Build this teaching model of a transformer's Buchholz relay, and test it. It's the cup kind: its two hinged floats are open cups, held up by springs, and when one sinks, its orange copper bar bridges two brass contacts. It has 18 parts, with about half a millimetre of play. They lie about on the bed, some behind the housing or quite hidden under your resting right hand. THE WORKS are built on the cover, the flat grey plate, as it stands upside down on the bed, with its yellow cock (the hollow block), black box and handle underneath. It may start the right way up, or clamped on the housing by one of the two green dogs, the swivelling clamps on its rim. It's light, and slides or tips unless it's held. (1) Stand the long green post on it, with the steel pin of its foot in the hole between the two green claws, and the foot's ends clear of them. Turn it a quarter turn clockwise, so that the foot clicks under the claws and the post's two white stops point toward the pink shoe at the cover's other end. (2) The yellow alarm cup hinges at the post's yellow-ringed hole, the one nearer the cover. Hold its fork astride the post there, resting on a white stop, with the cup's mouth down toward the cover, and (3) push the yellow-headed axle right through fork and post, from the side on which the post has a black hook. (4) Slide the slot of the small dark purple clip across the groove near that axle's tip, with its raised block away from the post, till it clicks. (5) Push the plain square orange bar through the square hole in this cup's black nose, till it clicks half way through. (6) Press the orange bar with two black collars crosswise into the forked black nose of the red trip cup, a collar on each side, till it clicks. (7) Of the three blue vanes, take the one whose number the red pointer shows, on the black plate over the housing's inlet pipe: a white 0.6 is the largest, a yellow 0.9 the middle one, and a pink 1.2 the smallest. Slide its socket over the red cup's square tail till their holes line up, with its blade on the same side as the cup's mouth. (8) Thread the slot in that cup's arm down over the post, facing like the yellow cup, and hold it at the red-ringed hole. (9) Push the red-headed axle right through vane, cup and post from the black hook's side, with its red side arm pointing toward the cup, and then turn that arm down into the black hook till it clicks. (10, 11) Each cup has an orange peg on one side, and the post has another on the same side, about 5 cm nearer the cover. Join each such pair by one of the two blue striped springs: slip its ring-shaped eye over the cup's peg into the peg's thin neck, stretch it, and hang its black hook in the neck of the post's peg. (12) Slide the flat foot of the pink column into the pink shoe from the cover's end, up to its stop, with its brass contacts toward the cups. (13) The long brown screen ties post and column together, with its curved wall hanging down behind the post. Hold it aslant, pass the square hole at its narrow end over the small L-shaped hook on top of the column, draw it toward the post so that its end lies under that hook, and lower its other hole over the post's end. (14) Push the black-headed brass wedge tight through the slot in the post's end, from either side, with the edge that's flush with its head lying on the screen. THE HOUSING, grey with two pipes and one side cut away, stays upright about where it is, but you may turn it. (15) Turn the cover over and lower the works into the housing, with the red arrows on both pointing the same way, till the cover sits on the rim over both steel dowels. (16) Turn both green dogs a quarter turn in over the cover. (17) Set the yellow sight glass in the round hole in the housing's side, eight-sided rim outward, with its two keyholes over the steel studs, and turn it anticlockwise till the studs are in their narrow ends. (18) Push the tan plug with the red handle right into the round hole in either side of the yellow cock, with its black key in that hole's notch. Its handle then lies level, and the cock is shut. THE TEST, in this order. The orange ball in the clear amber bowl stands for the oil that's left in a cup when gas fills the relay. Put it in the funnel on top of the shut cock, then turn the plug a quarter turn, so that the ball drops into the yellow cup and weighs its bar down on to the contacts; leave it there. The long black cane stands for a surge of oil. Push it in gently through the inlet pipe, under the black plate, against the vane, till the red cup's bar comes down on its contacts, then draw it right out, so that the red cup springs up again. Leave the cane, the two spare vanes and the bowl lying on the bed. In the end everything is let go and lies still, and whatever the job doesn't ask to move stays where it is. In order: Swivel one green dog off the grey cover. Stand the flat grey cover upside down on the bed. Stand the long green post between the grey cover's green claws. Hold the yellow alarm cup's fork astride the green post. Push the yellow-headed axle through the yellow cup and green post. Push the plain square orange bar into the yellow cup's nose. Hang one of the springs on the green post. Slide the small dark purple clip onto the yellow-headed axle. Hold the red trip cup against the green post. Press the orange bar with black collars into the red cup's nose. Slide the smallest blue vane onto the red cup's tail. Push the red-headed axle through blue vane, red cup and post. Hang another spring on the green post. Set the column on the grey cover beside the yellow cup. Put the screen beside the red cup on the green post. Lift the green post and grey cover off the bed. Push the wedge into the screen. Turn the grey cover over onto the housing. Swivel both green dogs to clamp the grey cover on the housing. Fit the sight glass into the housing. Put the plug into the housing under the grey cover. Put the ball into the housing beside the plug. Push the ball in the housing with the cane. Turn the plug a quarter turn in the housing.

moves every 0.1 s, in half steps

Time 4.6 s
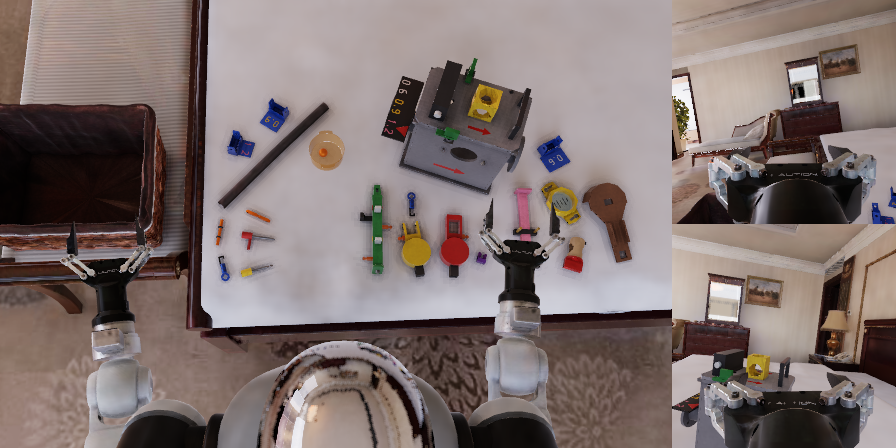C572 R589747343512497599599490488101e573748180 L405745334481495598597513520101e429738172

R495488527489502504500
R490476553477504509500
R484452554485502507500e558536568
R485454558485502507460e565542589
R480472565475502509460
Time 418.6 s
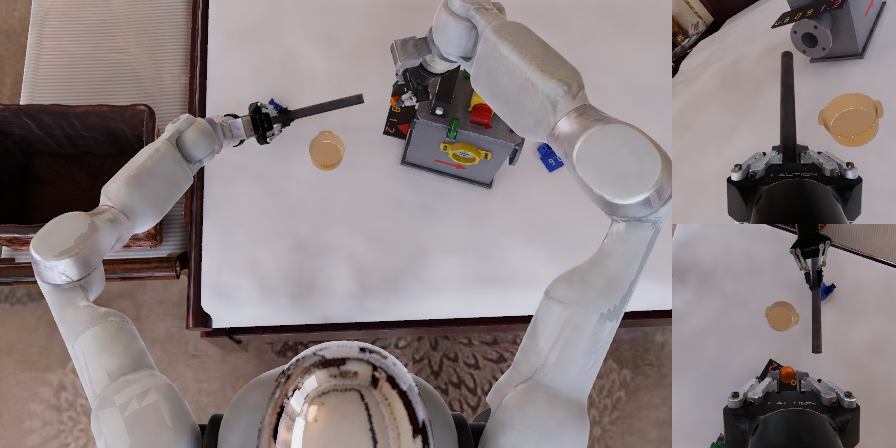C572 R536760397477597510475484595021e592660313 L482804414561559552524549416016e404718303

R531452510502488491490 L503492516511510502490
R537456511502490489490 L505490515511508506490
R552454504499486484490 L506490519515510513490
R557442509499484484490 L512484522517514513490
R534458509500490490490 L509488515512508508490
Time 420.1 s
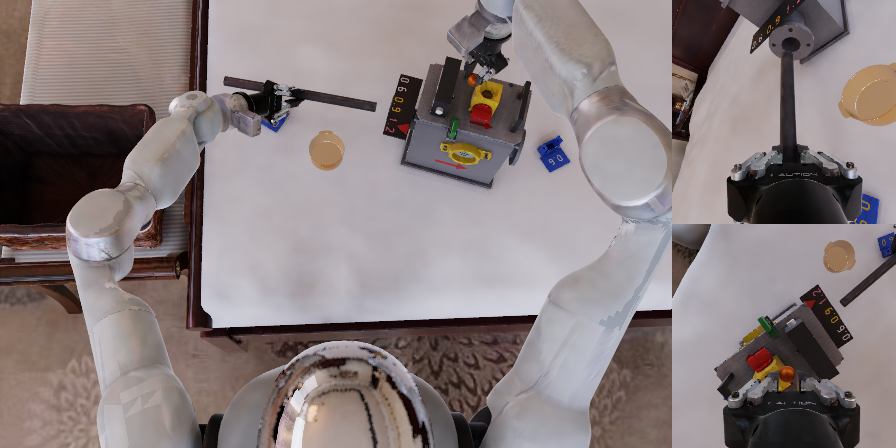C572 R572745398508599507440499580021e589648309 L489799424567554552489576435016e416716311

R535496501504492491490 L502492512509508504490
R527496501503494493490 L502492512507506503490
R520494500503494495490e496482493 L500494510505504503490
R519494502504496497490e495482493 L500494508505504503490
R519492502503496495490 L502494508507504503490e506508501
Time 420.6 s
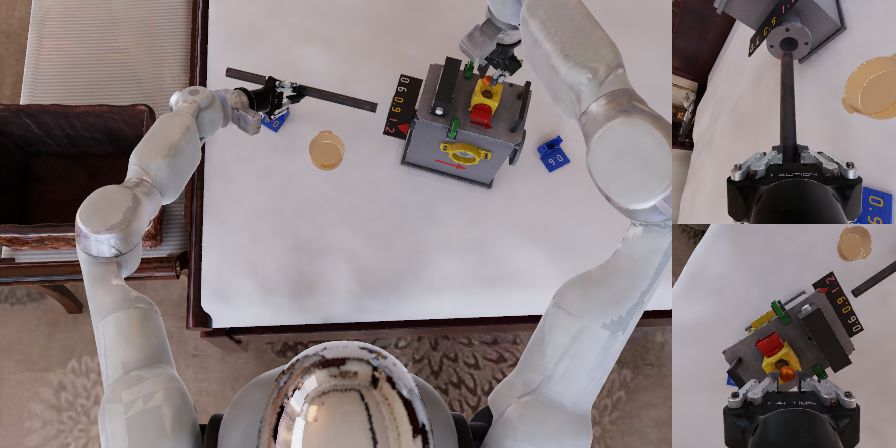C572 R578745398512599510436500577021e590646307 L489798426568553551484578440016e418716313

R513494502501496496490 L501494506505504503490e508508500
R513494502501496496490 L503494505504504499490
R513494504501496496490 L501496504
R507494503 L497500505
R503492504
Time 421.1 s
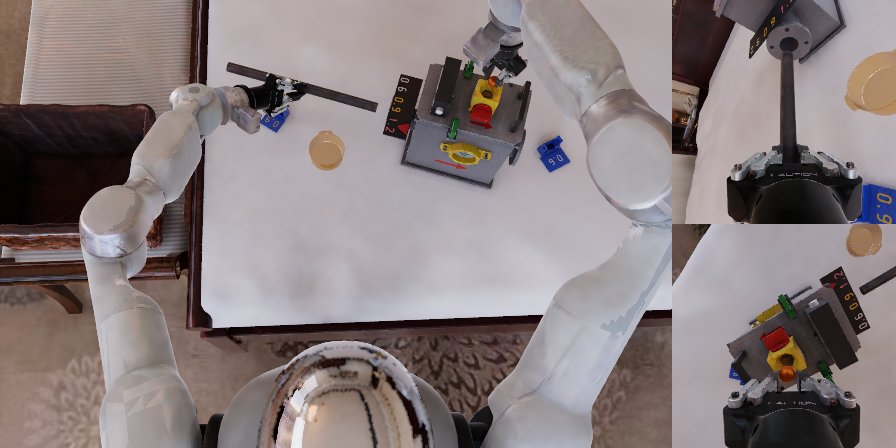C572 R581745398515598510434502575021e590645307 L490797427569552551482580442016e420717313

R501492504
R501492504
R501492504
R501492504
R500494502
hold
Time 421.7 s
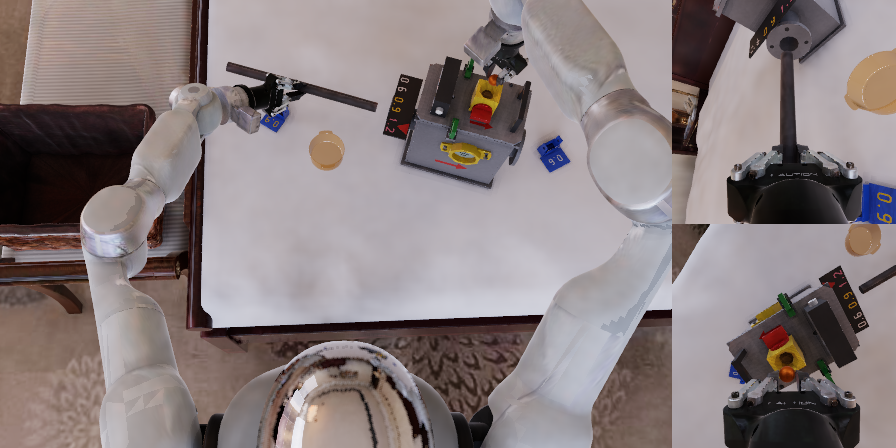C572 R581744399515598511434501575021e590645307 L490797427569552551482580442016e420717313

hold
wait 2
R500514500
R500524500
R502526498
R502522498
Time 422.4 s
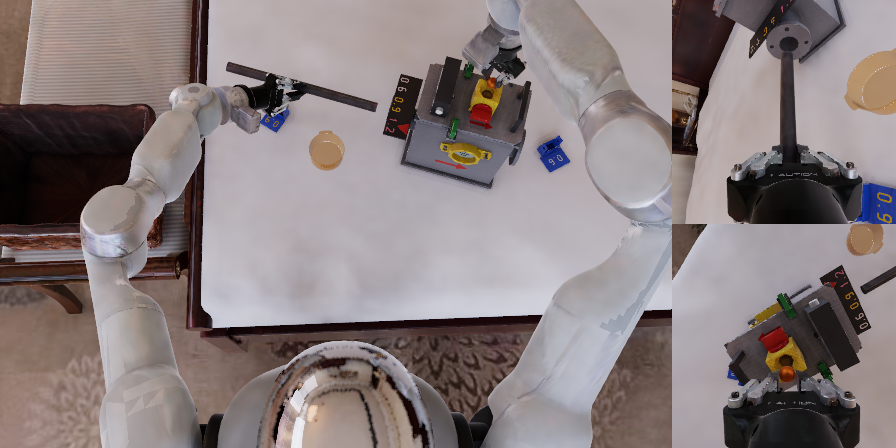C572 R581748399515598511434501575021e590646308 L490797427569552551482580442016e420717313

R502518500
R502520500
R502518500
R502518500
R502518500
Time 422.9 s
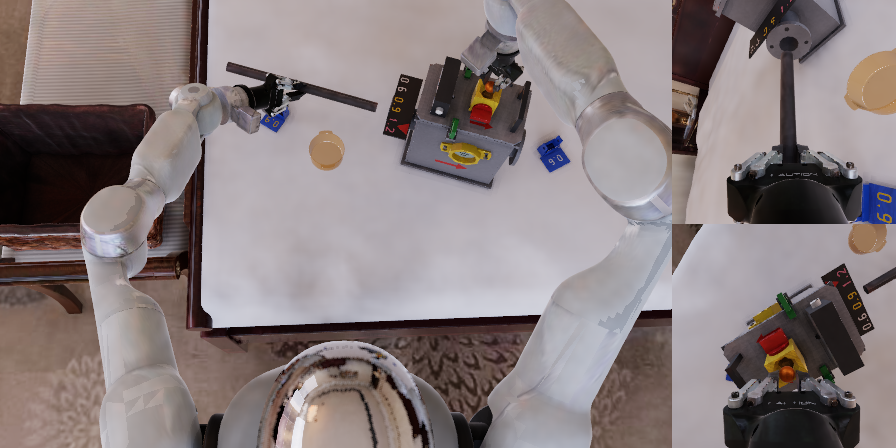C572 R581751399515598511434501575021e590647308 L490797427569552551482580442016e420717313

R502514498
R502506498500500500514
R502502500500500500510
R502502502500502500508
hold
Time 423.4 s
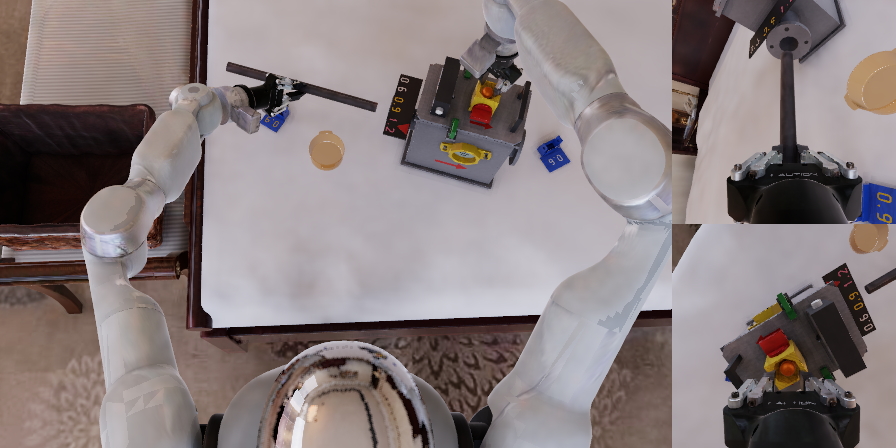C572 R581752399515598511434501575030e590647308 L490797427569552551482580442016e420717313

hold
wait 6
R499484496500496500493
R498470492500492498493
R496470480498480492495
R492484469498468488500
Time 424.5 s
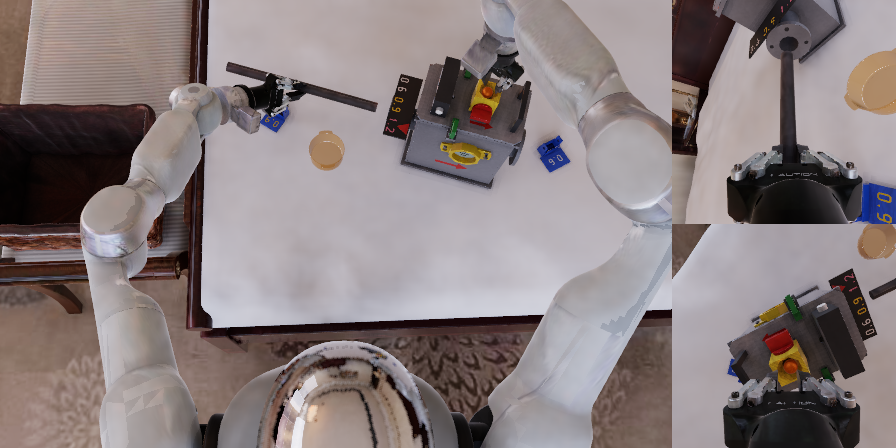C572 R581749396518598512427505569024e591644306 L490797427569552551482580442016e420717313

R488494462498464488500
R490494461498464488500
R491496465498462488500
R491500467500462488500
R492504471502462489500
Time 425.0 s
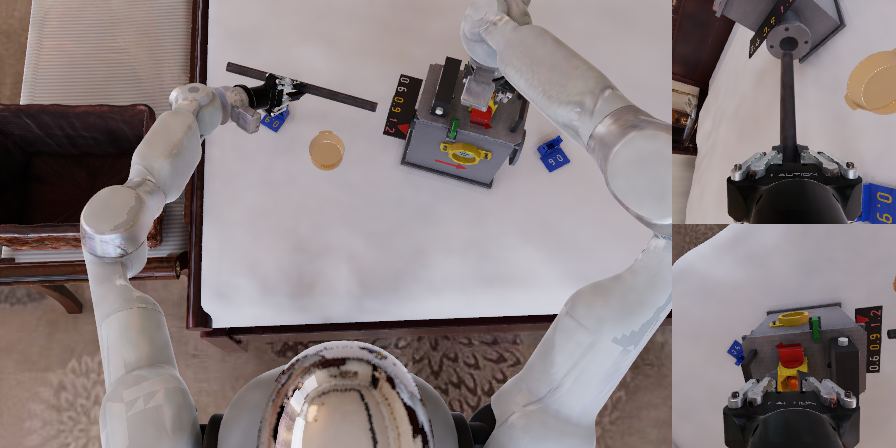C572 R579748389524595519410515541024e593638301 L490797427569552551482580442016e420717313

R493504473502462489500e528488474
R493502475504464489500
R488502478504462491500
R488500482506462491500
R490500482508464488500
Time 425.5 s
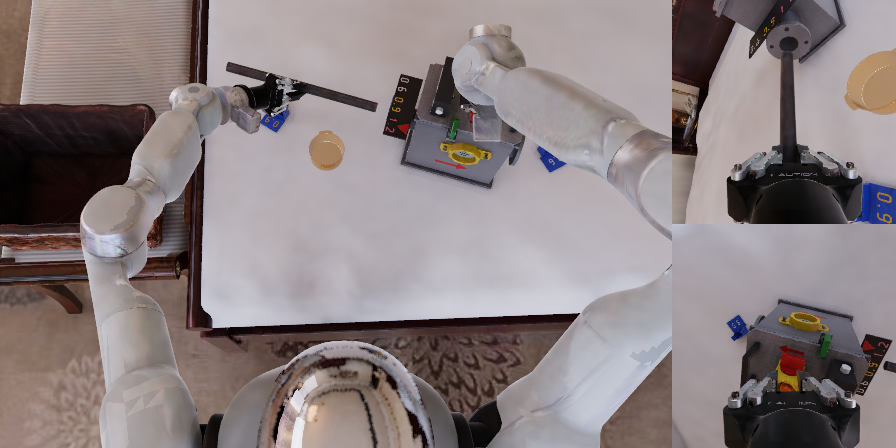C572 R578748386526591533404524510024e599635295 L490797427569552551482580442016e420717313

R491502484508464488500
R493502485508464488500
R497502486510466490500e515486473
R496502489512466489500e511482473
R500502488511466486500
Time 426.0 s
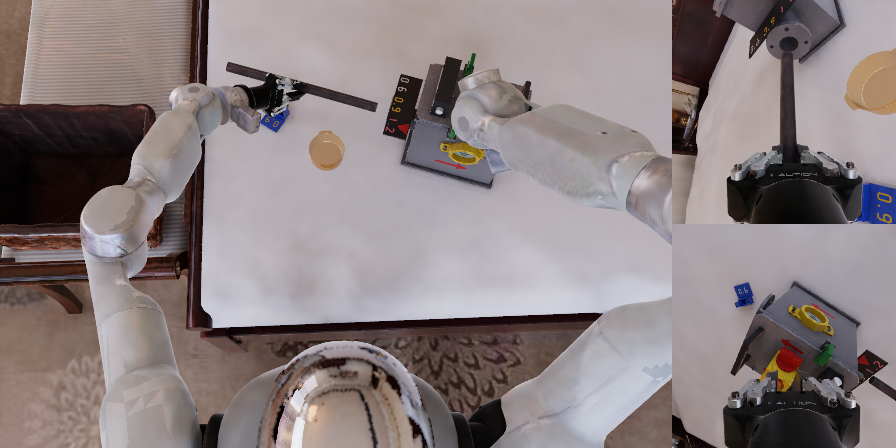C572 R577748385523583550408536483024e603633289 L490797427569552551482580442016e420717313

R498506488511466486500
R496508491513468485500
R498508490515470485500
R498510488515470483500
R498512488513470483500
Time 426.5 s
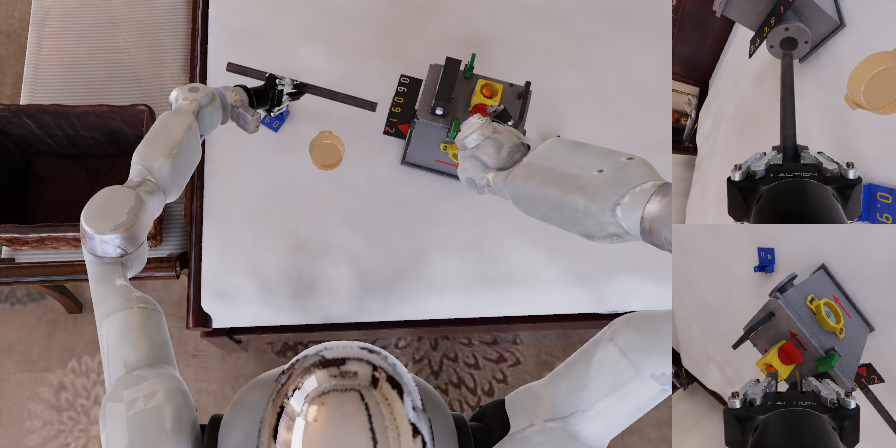C572 R576748385518571568423553465024e607633286 L490797427569552551482580442016e420717313

R500514490515472481500
R502516491516474478500
R502520487518476476500
R502522487518478476500
R501526485515482473500e467514541
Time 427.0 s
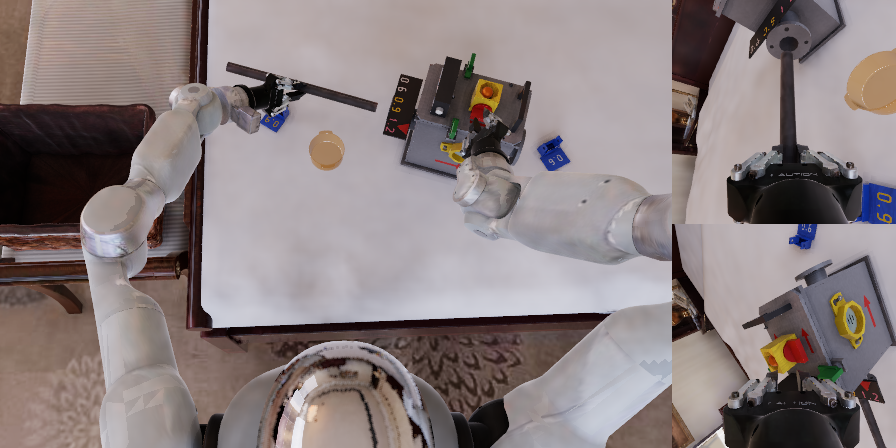C572 R576749385515554583445574462024e605636290 L490797427569552551482580442016e420717313

R501528485517484470500e458520553
R497532486516486468500
R503538483514490469500
R499536486512492469500
R502534487509496472500
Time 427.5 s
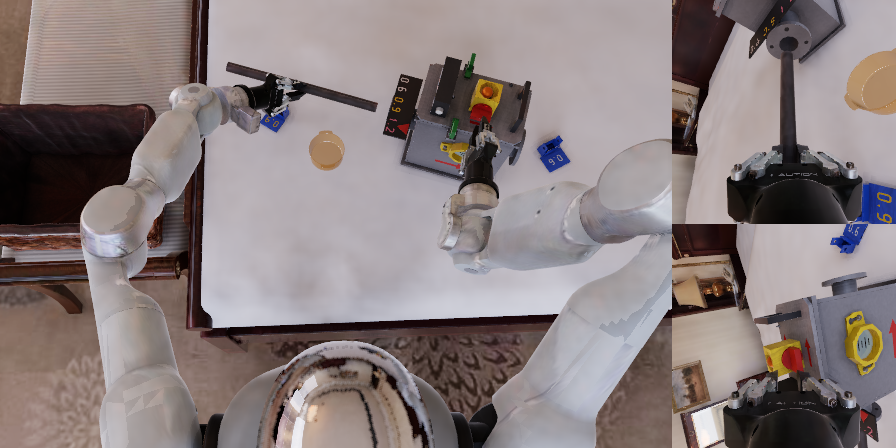C572 R576754383519535592471591471024e595644304 L490797427569552551482580442016e420717313

R498528490508498476500
R500524492506498478500
R497522495506498480500
R501520494506500480500
R499520494505500483500
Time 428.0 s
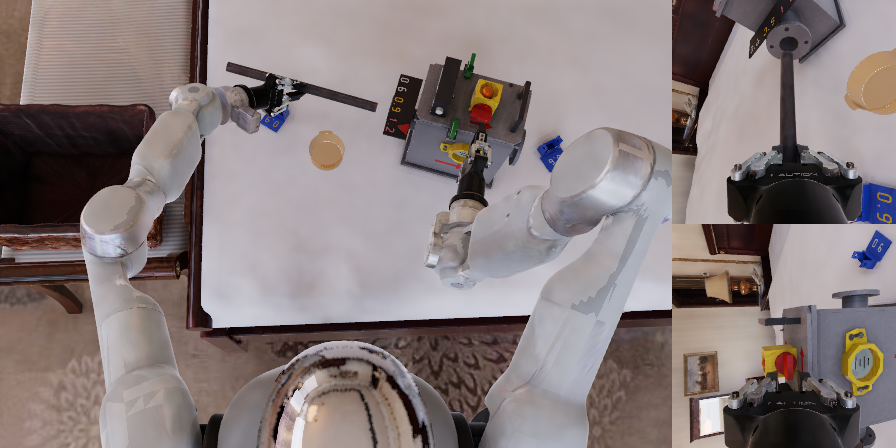C572 R577758382524524594489597478024e588654313 L490797427569552551482580442016e420717313

R497514496502498491500
R498506498
hold
hold
hold
R503502516
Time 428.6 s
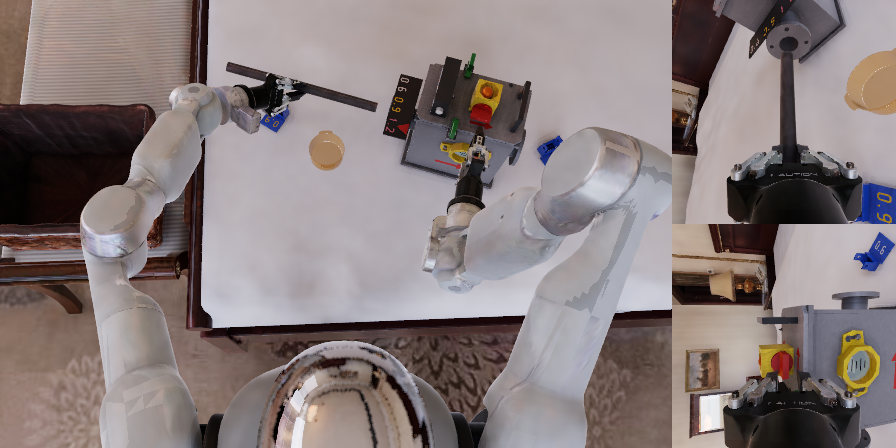C572 R577760382524523594491597478024e586657314 L490797427569552551482580442016e420717313

R508504529
R507502527
R504502522
R504506520
R503504518500500498500
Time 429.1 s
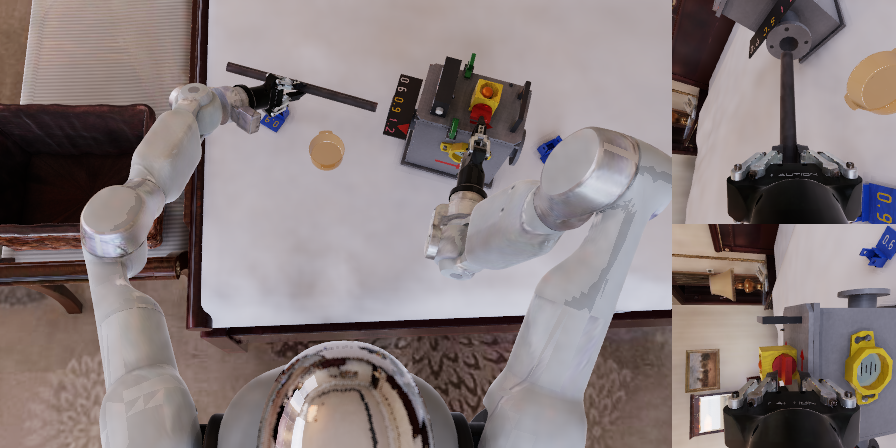C572 R578760388524523594491597479024e586657314 L490797427569552551482580442016e420717313

R503504514
R502506512e510508498
R504506511e514510497
R507506513
R504504511
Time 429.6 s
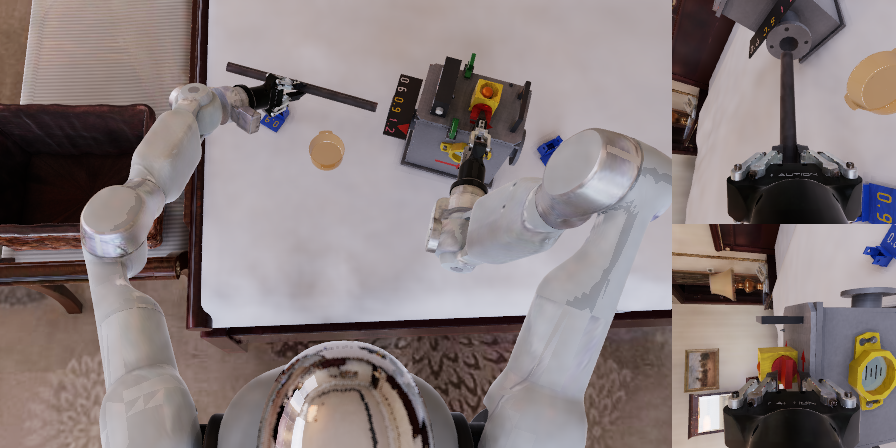C572 R579761391524523594492597479024e587658314 L490797427569552551482580442016e420717313

R501502506500500500484
R498502500500500500484
R498502500500500500489
R500502500500500500495
R500502500500500500495
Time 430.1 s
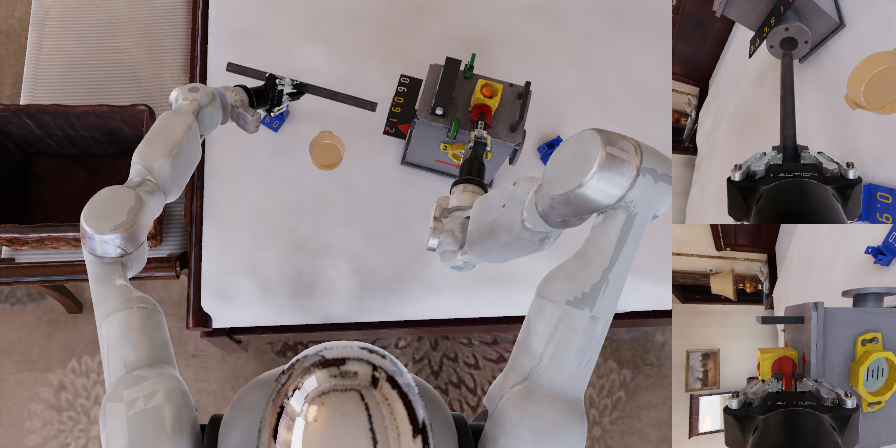C572 R579761391524522594492597479013e588659314 L490797427569552551482580442016e420717313

R500502500500500500495
hold
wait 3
R500502500501504514490
R500502500504508530490
R500502500505510536490
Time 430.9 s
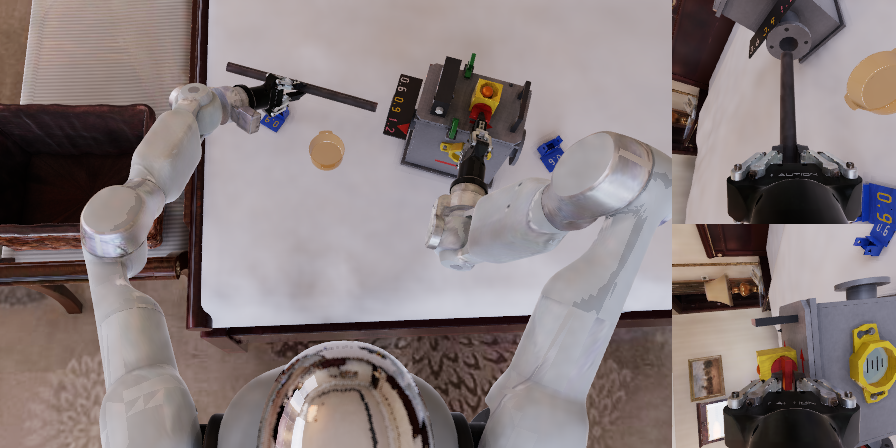C572 R579761391524523594479596482013e591659313 L490797427569552551482580442016e420717313

R500502498507510535490
R500502498507510535490
R500502498507510535490
R500502498505510536490
R500502498505510536490
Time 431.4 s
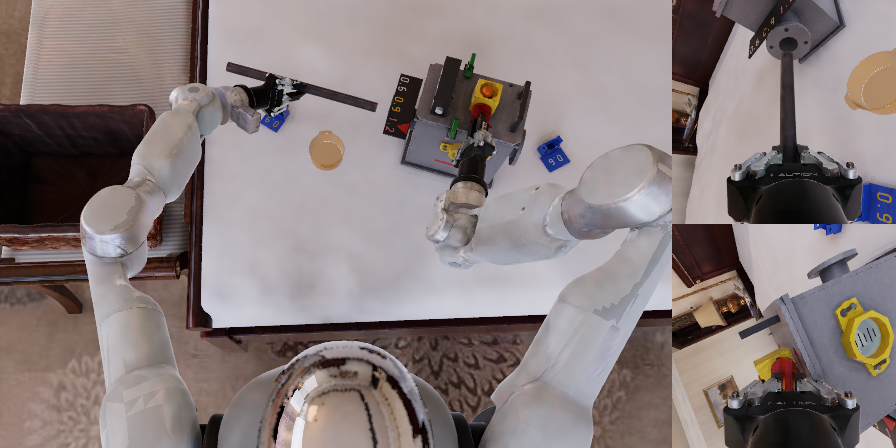C572 R579761391525525594449586491013e600662309 L490797427569552551482580442016e420717313

R500502500505510536490
R500502500507510535490
R500502498507510535490
R500502498505510534490
R500502500505512534490
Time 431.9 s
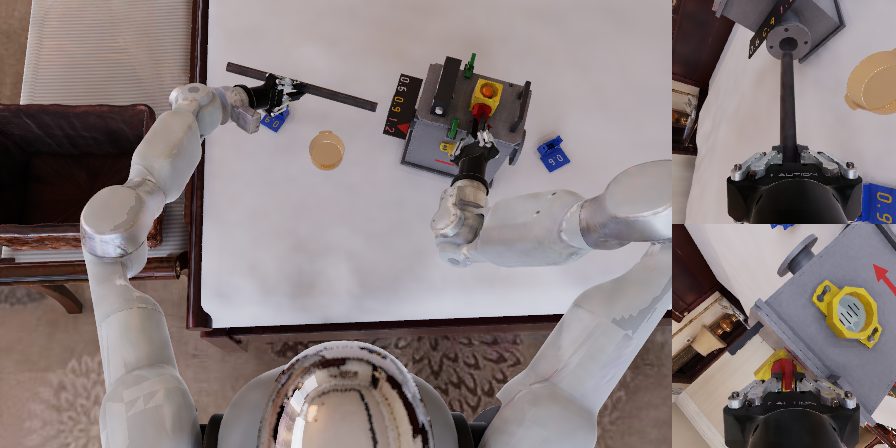C572 R579762391525527593425566501013e608666305 L490797427569552551482580442016e420717313

R500502500505512536490
R500502498507510535490
R500500498507510533490
R500502498507512533490
R500502500505512536490
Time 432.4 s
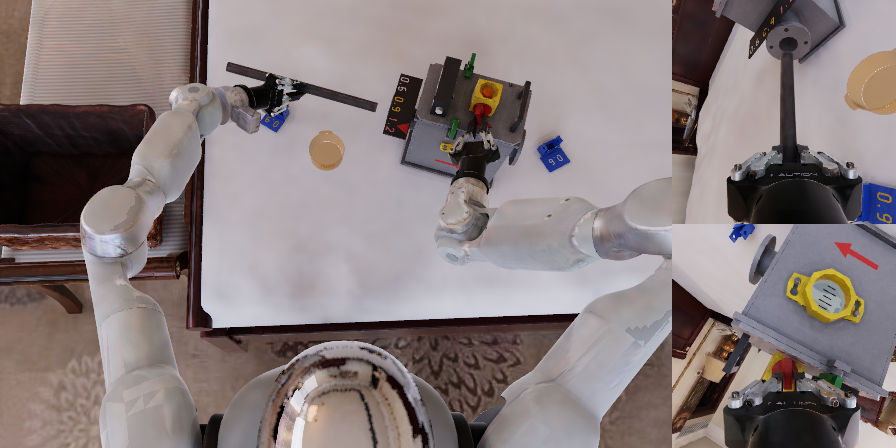C572 R579762391526530592409540512012e614670301 L490797427569552551482580442016e420717313

R500502500505512536504
R500502498507512533500
R500502498507512533500
R500502498507510533500
R500500498507512533500e536542466
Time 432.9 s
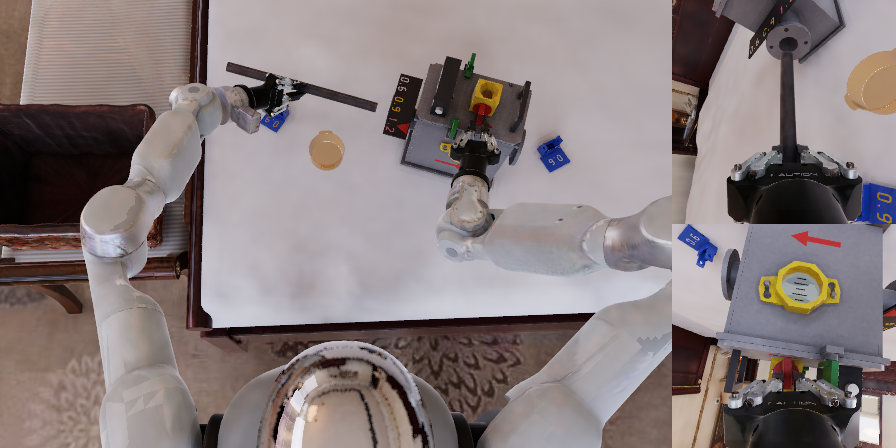C572 R579762391526532591403511524011e620675297 L490797427569552551482580442016e420717313

R500500498505512534500e538550464
R500502498502508522500
R498502498502502508500
hold
hold
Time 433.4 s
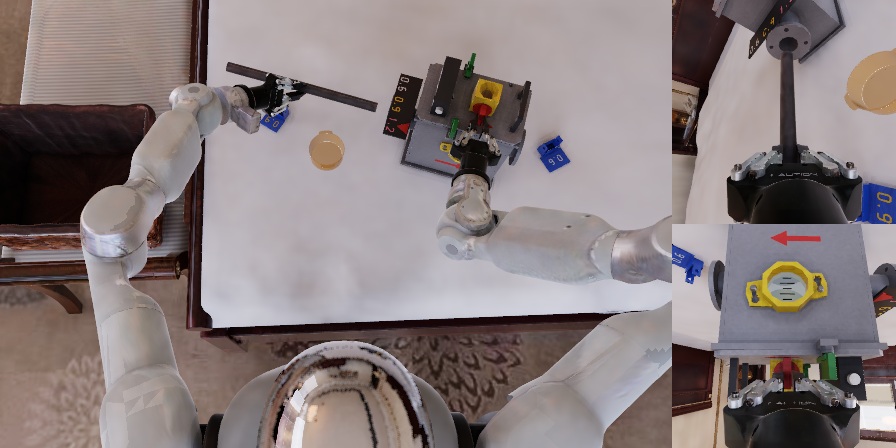C572 R579762391526533591404498528010e624681292 L490797427569552551482580442016e420717313

hold
hold
R498500498500500500514 L513500495
R498500498500500500514 L527500493500502502490
R498500500500500500511e512520487 L537500491
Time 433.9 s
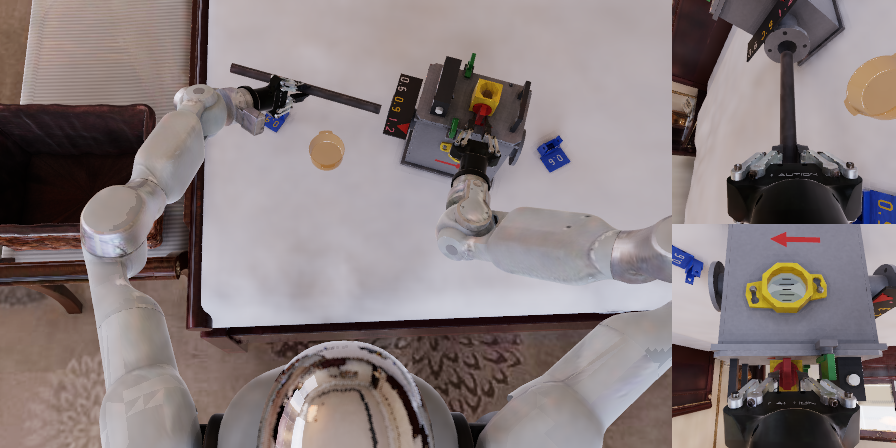C572 R578762391525533591404498527021e624681292 L493798426568553551481580442016e420717313

Re513526483 L537498493
R506502499 L541498490
R506500499 L543498490
R502492487 L548500486
R497488476e514516479 L550500484
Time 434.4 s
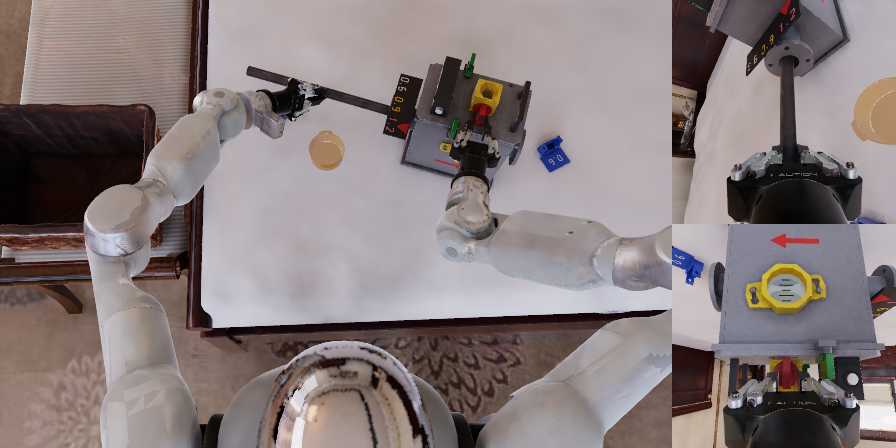C572 R578762389525533591404498527023e626685290 L502798424568553551481580443016e421717313

R492488471e518518476 L551502482
R493492467 L551502482
R492490469 L549504482
R493490475 L542504486e510514498
R496490480 L532504488e509514496
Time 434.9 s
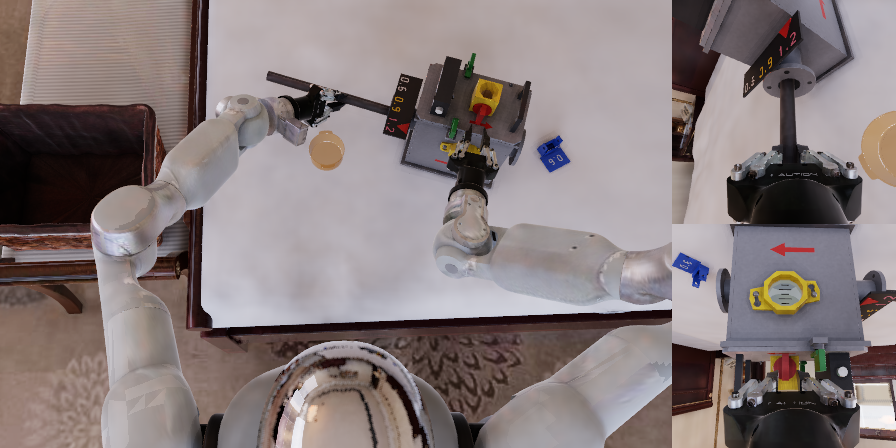C572 R576760383525533591404498528023e629687286 L513798421568553550480580443016e423718314

R500494490e509514484 L525500491
R502496498e509518486 L521500492
R504502499 L513502495
L511502496
L511502496
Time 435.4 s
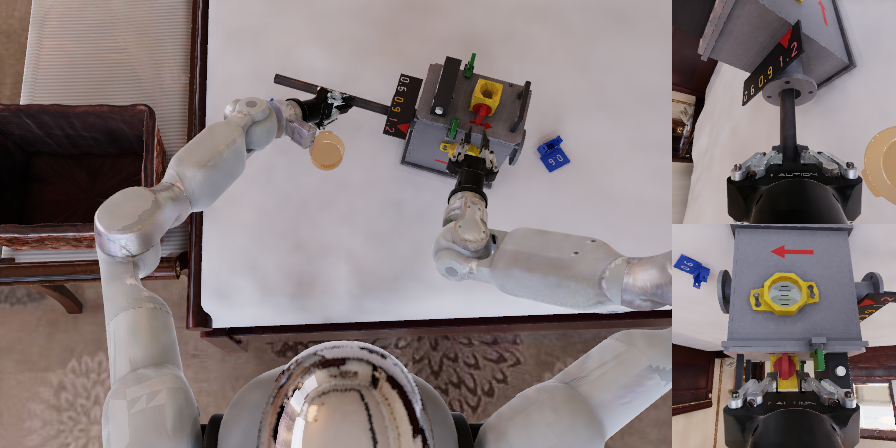C572 R576760382525533591404498527023e630689284 L517799419569553550481580443016e424719314

R504496501 L511500496
R504496501e506512491 L511500496
Re506514489 L509500496
L509502496
L509502496
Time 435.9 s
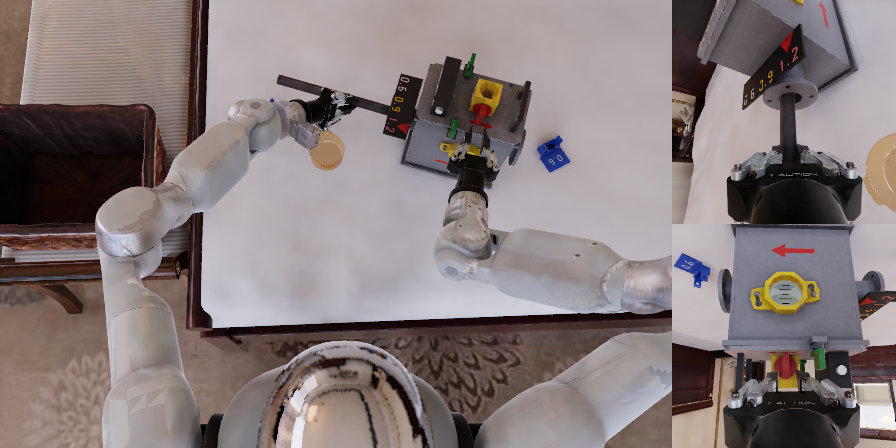C572 R576759382525533591404498528023e630691283 L519799419568553551481580443016e425719314

L511502496
L507502496
L505502497
L505502495
L505502495
L505502495
L505502497
L505502495
L504500497
L504500497
L504500497
L504500497
L504500497
L504500497
L505500497
L507500496
L509500494
